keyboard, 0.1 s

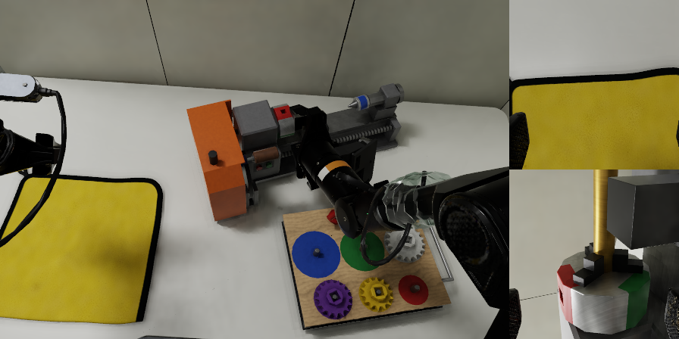R 80 578 426, -32 33 89, 9 95 -31, 79. L -335 482 318, 3 83 56, 100 2 -9, 79. Camera 708, 0 86 51, 100 0 0

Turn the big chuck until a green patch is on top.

R> r1 L> x1
